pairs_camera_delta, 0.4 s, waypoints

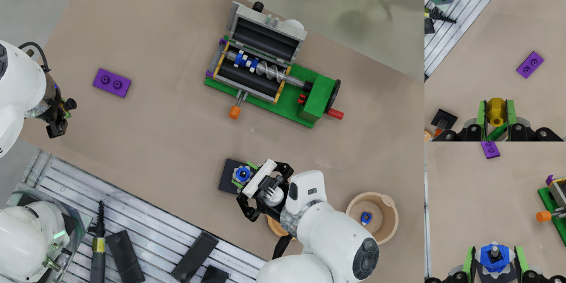R 70 73 1100, -55 -38 75, 63 -78 7, 43. L -296 -63 994, 0 12 99, -31 -94 11, 23. Camera 1325, 0 -11 -99

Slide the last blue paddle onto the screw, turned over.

R: grip=+15 | L: position x=+0 y=+0 z=+0 rotation rx=+0.0 ry=+0.0 rz=-0.1 grip=-23
